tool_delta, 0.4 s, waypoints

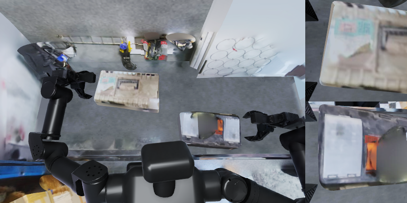R 490 1053 210, -37 93 3, 7 0 100, 103. L -357 1066 454, 26 95 14, -2 16 -99, 103. Camera 1183, 0 95 33, 100 0 0

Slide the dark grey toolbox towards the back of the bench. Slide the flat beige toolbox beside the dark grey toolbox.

R479497500500499500500 L480489497498497503500
